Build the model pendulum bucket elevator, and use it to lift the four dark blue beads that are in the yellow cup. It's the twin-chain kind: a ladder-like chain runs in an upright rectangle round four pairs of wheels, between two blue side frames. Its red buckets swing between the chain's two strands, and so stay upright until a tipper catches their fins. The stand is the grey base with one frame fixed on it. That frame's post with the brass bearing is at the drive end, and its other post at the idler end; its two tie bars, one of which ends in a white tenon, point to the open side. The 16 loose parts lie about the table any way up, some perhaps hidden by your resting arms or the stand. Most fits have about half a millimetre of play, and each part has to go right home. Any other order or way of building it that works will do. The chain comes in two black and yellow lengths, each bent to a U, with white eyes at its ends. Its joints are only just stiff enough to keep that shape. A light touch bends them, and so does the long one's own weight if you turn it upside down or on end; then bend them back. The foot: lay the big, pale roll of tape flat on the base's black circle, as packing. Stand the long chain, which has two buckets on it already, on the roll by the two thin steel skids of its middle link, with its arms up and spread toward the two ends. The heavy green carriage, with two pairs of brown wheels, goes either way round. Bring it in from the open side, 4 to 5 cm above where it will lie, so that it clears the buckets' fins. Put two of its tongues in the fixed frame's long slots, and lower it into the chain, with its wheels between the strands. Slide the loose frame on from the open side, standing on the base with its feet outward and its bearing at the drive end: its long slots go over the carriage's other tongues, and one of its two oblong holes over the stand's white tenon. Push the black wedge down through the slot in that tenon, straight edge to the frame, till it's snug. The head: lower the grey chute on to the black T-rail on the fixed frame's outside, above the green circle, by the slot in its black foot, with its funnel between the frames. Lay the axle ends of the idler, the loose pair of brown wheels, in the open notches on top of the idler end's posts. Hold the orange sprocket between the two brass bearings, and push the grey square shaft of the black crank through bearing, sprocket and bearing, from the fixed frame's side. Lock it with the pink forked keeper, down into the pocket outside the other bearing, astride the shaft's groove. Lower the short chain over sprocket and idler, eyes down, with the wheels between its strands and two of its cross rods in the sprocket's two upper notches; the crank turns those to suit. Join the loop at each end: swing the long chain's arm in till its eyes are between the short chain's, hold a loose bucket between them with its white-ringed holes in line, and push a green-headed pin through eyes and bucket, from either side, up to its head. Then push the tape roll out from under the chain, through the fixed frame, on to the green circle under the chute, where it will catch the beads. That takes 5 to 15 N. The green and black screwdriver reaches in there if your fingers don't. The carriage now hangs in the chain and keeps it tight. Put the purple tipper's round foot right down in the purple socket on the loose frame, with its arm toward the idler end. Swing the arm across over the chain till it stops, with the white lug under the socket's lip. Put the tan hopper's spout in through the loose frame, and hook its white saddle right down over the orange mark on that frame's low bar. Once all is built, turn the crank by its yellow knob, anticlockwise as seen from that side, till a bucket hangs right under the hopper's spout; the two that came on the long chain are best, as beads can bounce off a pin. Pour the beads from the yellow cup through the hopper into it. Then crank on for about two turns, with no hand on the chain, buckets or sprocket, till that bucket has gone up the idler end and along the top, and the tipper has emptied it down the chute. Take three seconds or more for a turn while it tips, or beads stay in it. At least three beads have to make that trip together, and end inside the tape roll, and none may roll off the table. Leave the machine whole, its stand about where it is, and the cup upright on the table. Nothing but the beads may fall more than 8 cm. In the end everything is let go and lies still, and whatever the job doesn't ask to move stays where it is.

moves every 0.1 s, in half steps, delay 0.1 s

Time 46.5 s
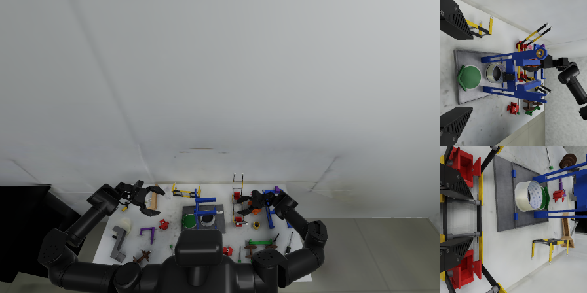C548 R538800384424564501501500600065e611722306 L433754368582557498498500400107e357706290

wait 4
R500474500
R500448500
R485434490
R473436480502496501490
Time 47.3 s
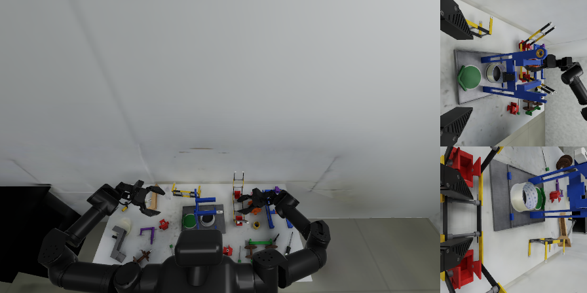C548 R539795384424565500501501600065e612720305 L433754368582557498498500400107e357706290

R455464463502492501490
R448486456502492501490
R441502447500492500490
R463506461
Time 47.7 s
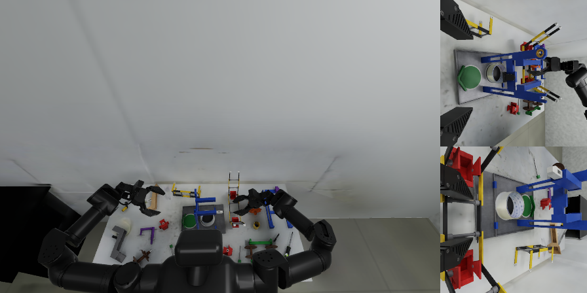C548 R530787377423564498497500600065e615715303 L433754368582557498498500400107e357706290

R457504467500494500490
R446506469
R439504465499494502490
R437506475
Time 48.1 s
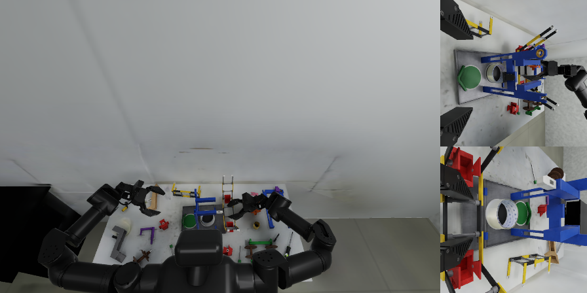C548 R520788371423564496495500600065e614716303 L433754368582557498498500400107e357706290

R431506485
R419502488
R420502491
R449500493
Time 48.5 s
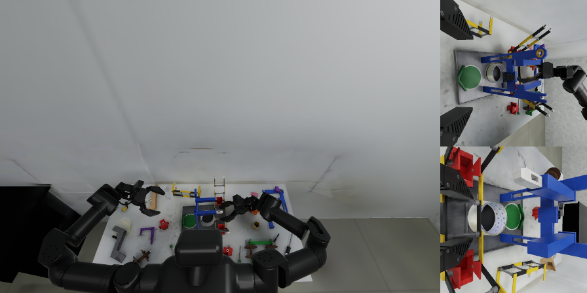C548 R507789368423564495494500600065e611719306 L433754368582557498498500400107e357706290

R457500493
R456502498
R448500492
R470500495
